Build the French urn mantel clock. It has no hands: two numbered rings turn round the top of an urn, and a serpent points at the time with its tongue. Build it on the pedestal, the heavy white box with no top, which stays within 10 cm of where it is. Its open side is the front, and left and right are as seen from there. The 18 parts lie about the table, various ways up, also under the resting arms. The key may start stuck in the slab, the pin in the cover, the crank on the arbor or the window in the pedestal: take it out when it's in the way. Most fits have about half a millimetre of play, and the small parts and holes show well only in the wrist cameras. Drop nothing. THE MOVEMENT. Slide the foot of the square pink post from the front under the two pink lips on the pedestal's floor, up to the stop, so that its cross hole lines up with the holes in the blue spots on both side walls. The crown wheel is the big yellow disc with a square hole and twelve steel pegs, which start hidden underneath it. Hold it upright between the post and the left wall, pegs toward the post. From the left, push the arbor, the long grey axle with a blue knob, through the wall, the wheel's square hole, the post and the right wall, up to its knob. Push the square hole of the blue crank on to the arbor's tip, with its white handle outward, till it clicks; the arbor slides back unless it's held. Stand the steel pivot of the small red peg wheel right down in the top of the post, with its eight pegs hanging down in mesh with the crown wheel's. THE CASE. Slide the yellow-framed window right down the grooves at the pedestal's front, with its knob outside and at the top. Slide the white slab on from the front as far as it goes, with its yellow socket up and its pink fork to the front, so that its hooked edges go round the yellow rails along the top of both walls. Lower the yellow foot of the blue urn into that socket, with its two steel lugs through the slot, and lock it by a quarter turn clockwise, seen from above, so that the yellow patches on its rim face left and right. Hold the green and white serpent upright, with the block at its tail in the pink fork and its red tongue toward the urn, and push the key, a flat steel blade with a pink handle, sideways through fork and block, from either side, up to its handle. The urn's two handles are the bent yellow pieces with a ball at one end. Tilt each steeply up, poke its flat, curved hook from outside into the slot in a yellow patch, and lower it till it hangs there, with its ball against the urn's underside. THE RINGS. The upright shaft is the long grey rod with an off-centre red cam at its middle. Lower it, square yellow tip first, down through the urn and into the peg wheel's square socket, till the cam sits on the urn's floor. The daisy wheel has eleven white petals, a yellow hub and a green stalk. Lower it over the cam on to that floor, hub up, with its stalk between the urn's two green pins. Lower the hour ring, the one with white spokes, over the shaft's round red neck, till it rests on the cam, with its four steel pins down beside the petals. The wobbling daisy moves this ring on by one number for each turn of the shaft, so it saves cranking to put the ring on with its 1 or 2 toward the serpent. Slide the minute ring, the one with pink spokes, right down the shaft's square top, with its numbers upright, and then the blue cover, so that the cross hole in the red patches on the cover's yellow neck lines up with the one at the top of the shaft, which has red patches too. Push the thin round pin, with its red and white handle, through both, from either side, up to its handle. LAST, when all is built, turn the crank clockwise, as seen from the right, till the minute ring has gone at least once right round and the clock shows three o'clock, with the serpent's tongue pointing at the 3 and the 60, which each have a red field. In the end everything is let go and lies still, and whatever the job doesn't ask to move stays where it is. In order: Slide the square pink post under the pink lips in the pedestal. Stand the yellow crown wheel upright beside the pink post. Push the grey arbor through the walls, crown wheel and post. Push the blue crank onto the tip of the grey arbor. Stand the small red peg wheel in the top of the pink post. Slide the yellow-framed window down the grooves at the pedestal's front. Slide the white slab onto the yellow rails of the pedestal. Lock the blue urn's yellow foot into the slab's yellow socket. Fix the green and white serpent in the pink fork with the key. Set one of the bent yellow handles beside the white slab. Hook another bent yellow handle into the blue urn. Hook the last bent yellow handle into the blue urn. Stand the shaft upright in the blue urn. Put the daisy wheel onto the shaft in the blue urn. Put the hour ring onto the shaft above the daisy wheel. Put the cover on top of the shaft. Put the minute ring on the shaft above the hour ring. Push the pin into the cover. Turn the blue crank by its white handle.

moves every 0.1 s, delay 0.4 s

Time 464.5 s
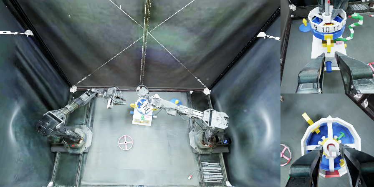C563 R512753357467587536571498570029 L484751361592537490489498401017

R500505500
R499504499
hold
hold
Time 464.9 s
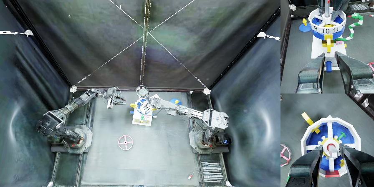C563 R512754357467587536571498570029 L484751361592537490489498401017

hold
hold
hold
hold
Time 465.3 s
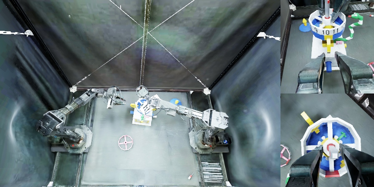C563 R512755357467587536571498570029 L484751361592537490489498401017

hold
R500500500501500500514 L500507486502502504527
R500500500501500500510 L499513472503504508527
R499500500500500500507 L500511472503504507516
R499493500 L498513468504505508500
R500487500 L494517466505504510500
R499482501 L493518462506505510500
R499478502 L492520461507506510500
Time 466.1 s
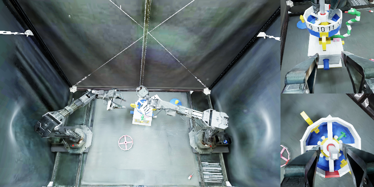C563 R512755357467587537571497570039 L484754357590542489488500401043

R499474502 L490522463508506511500
R498474501 L490522464509506510500
R498470501 L492525465508507510500
R499466501 L494528467507508510500
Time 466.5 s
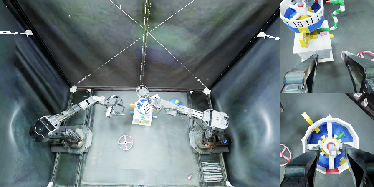C563 R512752357467587537572497570039 L482759345584552487483503402044

R499465502 L495530469506508510500
R509472503501501501507 L497531470505509510500
R520480505501502501507 L498533470503510511500
R527481506501503502505 L499536472502510512500
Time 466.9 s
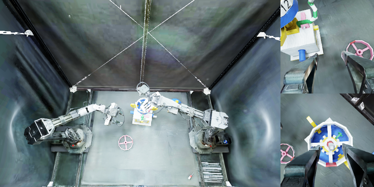C563 R512742357467587537571498570039 L480766333576563486475509404044

R536484511501506502500 L499537473502510512500
R540490514501508502500 L498538473501510512500
R541493516501509502500 L498537474501509511500
R538501521501511502500 L496536474501509511500
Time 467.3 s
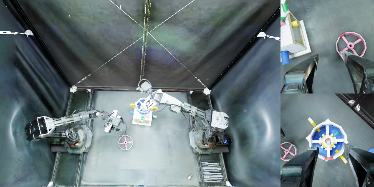C563 R515734357466586537572498569045 L479776323567572482464510407044

R535510524501513501500 L495536474502510511500
R534515526501515501500 L493536473502510511500
R522511518501510500500 L495524483502507508500
R522513518501510500500 L497512492501503504500
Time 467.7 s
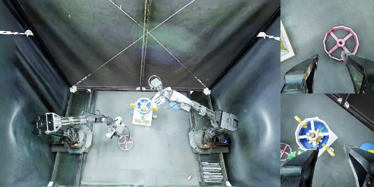C563 R528730361467585541577500563045 L480788313555580476453506412044

R525517519501512500500 L500504498
R531520525501515501500
R522514519501510500500
R523515517501510500500
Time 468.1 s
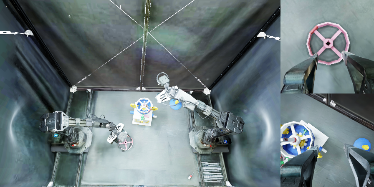C563 R538734368472585546586500551045 L478798306543586472444501417044

R526519517501511500500
R532523520501514500500
R523516516501510500500
R523516514501509500500
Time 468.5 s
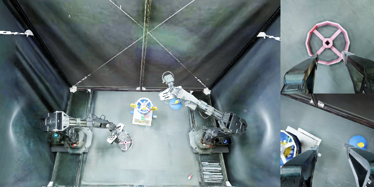C563 R546739374478584550592501539045 L478799306542586472444500417044

R526521513501510500500
R533525516501513499500
R524517513501509499500
R523520510500508499500
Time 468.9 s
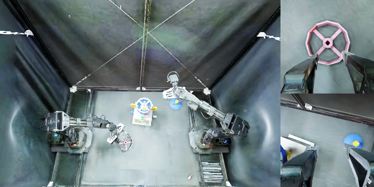C563 R554745379484583553596502527045 L478799306542586472444501417044

R526525509500510500500
R531529510500512500500
R522521508500508499500
R520523505500507498500
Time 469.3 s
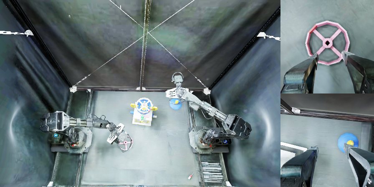C563 R562751383489583555599502516045 L478799305542586472444501417044

R522530503499508498500
R526536503499509499500
R519524503499506499500
R515526500498505498500
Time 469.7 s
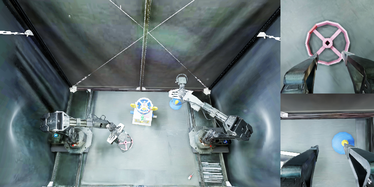C563 R571759385495583556600504503045 L478799305542586472444501417044

R513533496497504497500
R513539495497504497500
R511531497497503497500
R508527496497502497500
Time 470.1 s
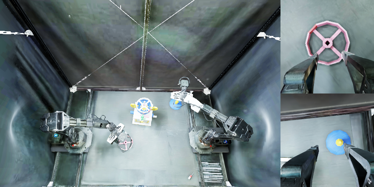C563 R577768386499583555600504495045 L478799305542586472444501417044

R507525495497502496500
R507525495497501496500
R506523495497500496500
R504519495498500497500
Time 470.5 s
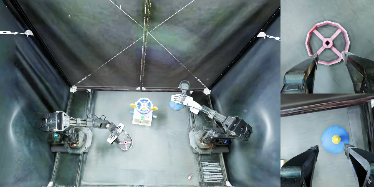C563 R580777384502584554600503491045 L478799305542586472444501417044

R503516496498500497500
R502515497498500497500
R502515496498500497500
R503515496498500498500
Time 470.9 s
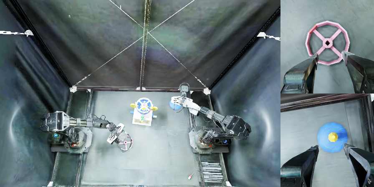C563 R582784382505585552599501489045 L478799305542586472444501417044

R504514496498500497500
R503511498498500497500
R503509499498500497500
R502507499498499498500
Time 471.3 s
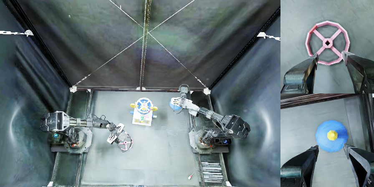C563 R583787381506586551599501488045 L478799305542586472444501417044

R502506499
R502506499
R503506499
R503505500
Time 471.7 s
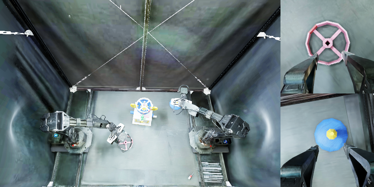C563 R583789381506586550599500488045 L478799305542586472444501417044

R502503500
R501502500
hold
hold
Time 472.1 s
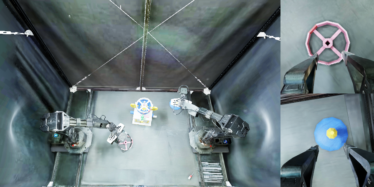C563 R583790380506587550599499489045 L478799305542586472444501417044

hold
hold
R503509506500505499500 L505510498500502500500
R504516511500508500500 L509518495
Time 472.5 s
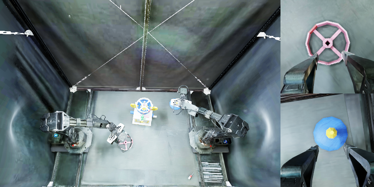C563 R583790380507587549599498489045 L478799305542586472444501417044

R503516512500508500500 L510517495
R501513511501506501500 L509515495500502500500
R499510511501504501500 L508512496
R498509510501503501500 L507511497
R499507509 L505509497
R498504508 L504508497
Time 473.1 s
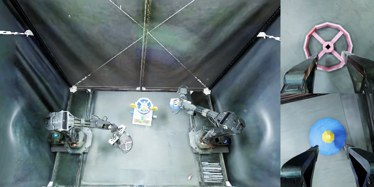C563 R585796383512587548598497481045 L480804304541586471443500418044

R498503508 L504507497
R498503507 L504505498
R498503507 L504505498
R498503506 L504505498
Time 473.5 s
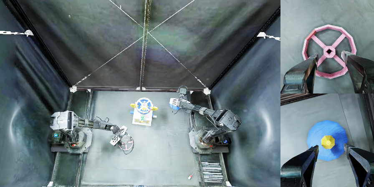C563 R586800385514587547598496478045 L482808303541586471442500418044

R498500504 L502503498
R498498504 L501501499
R497497503501501502488 L500500499501501499488
R498497503501501501488 L501499500501501499488
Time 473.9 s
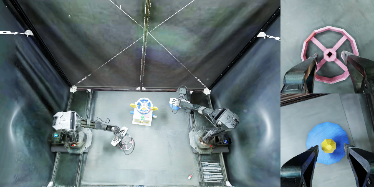C563 R586802386514587547598496478045 L484810302541586471442500418044

R498497503501501501493 L500499499500501499493
R497497502 L500499500
R498498502
R499498501
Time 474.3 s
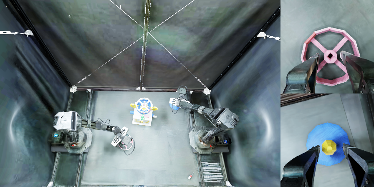C563 R586803387514587548598497478038 L484811302542586471443500418036

R499498501501500501479 L499500501500500500478
R499499500500500500479 L499501500500500500478
R499499500500500500488 L499501500500500501488
R499499500500500500488 L499501500500500501489
